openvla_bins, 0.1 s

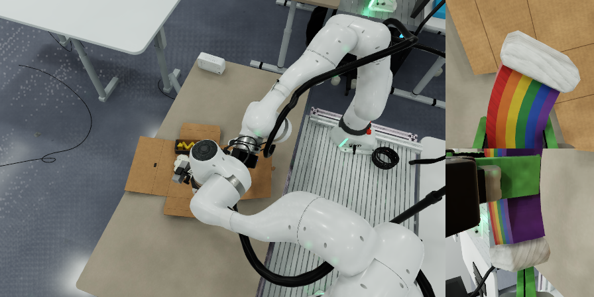R 45 172 1098, -29 96 -1, 15 6 99, 0. L -37 174 1097, 1 50 86, 34 -81 47, 41. Camera 1169, 0 -51 -86

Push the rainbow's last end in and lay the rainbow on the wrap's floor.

129 127 128 128 128 128 0 128 128 128 128 128 128 2
